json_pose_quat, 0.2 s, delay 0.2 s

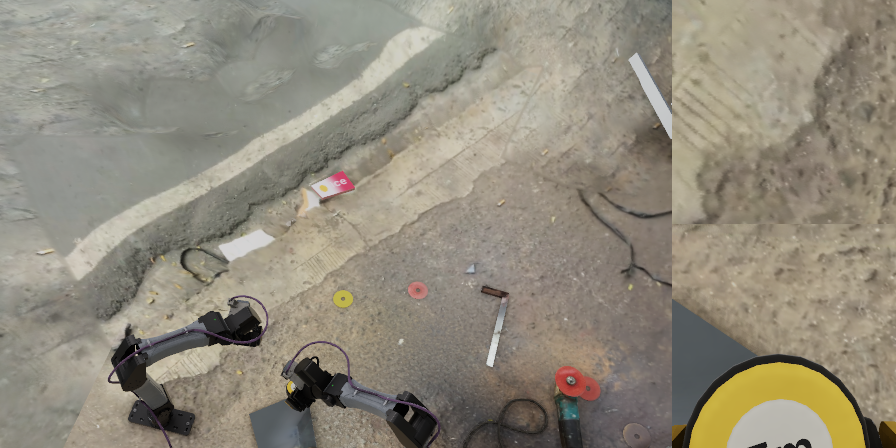R 147 -3 113, 19 57 -80, 95 -32 -1, 65. L 269 214 156, 51 6 -86, 9 -100 -1, 92. Camera -558 -292 1995, 57 14 -81, 24 -97 0
{"right": {"position": [0.147, -0.003, 0.113], "rotation": [0.188, -0.772, -0.550, -0.256], "gripper": 0.065}, "left": {"position": [0.269, 0.214, 0.156], "rotation": [0.017, -0.964, -0.044, -0.263], "gripper": 0.092}}

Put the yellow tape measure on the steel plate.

{"right": {"position": [0.105, 0.034, 0.121], "rotation": [0.200, -0.745, -0.585, -0.251], "gripper": 0.024}, "left": {"position": [0.269, 0.215, 0.156], "rotation": [0.017, -0.964, -0.043, -0.263], "gripper": 0.093}}
